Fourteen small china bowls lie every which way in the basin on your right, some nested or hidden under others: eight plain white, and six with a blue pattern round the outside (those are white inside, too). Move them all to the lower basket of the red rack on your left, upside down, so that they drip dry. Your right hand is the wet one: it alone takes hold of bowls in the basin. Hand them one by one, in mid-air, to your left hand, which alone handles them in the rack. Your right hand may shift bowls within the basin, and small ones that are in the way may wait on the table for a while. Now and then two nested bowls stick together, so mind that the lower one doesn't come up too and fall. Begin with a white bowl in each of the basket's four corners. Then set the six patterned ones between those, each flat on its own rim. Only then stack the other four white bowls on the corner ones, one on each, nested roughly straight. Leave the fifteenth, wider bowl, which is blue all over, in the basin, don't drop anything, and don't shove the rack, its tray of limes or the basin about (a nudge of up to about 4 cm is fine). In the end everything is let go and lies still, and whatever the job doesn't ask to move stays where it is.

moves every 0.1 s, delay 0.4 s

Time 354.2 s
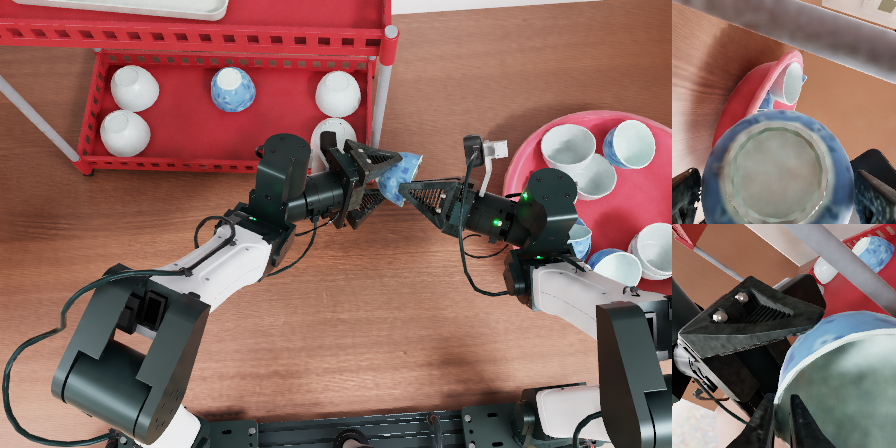C571 R521677329408510538530581550009 L520684336587532537517409537070

R501497503 L491500507498496500490
R522494502503505498500 L480502497498497500490
R542491502504509497500 L470503487498499501490
R569485510504519493500 L461503456496500502490
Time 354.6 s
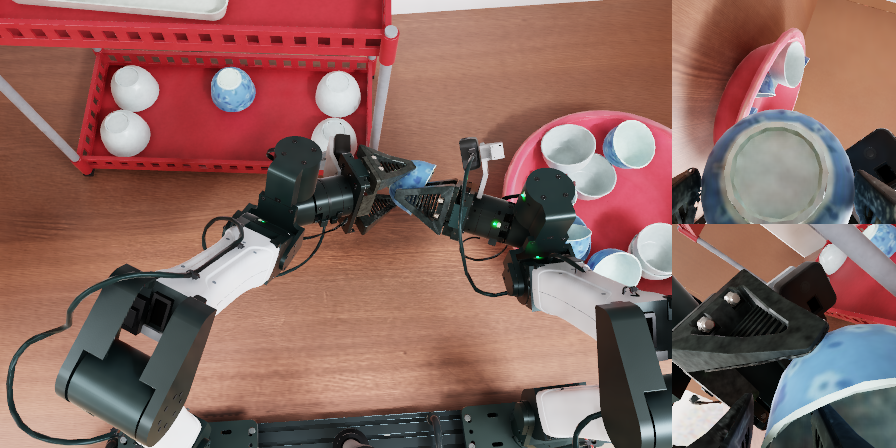C571 R520678328407511534528582550027 L523683333589531533519408534070

R583485514500525489500 L459499428496502502490
R589490518497528483518 L463485427503502501490
R590489523499529478518 L465475441510501500490
R591498525495527475509 L464460473523498502490
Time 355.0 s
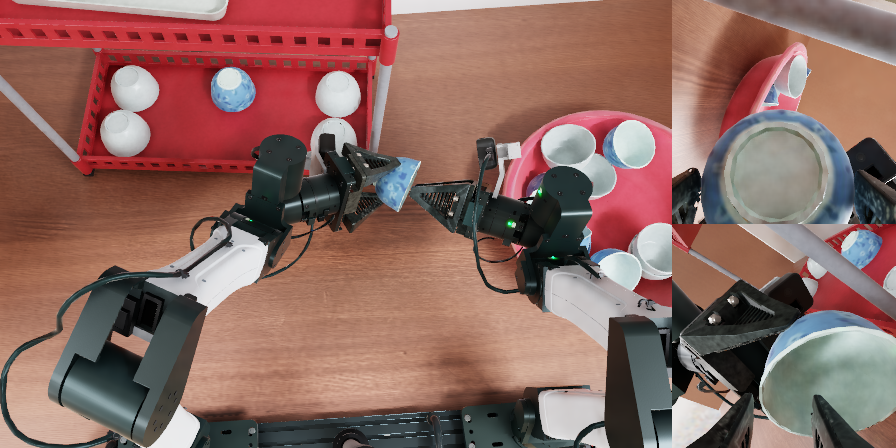C571 R528677329410514541533584543027 L516685333588533535519410538070

R592507524489525474500 L464449496533496504490
R594510524485522474500 L464451525539491511490
R595512522481520475500 L466457542539488517490
R596511520479517476500 L471490562532486527490
